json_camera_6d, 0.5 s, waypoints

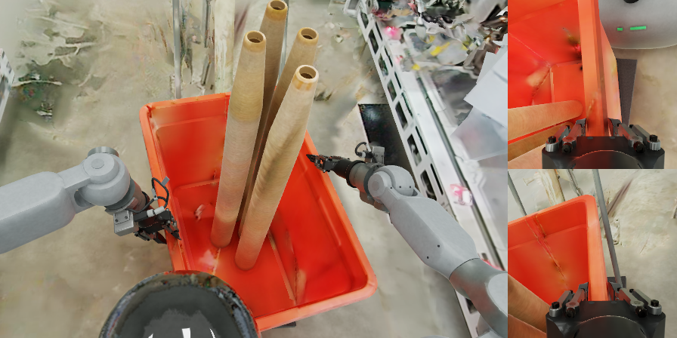R 171 -37 1201, -49 -26 83, 86 3 52, 29. L -198 172 1008, 28 52 81, -94 33 11, 31. Camera 1426, 14 -54 -83
{"right": {"position": [0.171, -0.037, 1.201], "rotation": [0.157, -0.965, -0.212, 0.855, 0.025, 0.518], "gripper": 0.029}, "left": {"position": [-0.198, 0.172, 1.008], "rotation": [0.211, 0.786, -0.581, -0.935, 0.335, 0.113], "gripper": 0.031}}

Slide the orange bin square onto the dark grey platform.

{"right": {"position": [0.172, -0.039, 1.199], "rotation": [0.176, -0.960, -0.216, 0.857, 0.042, 0.514], "gripper": 0.000}, "left": {"position": [-0.194, 0.174, 1.006], "rotation": [0.189, 0.787, -0.587, -0.938, 0.321, 0.129], "gripper": 0.000}}
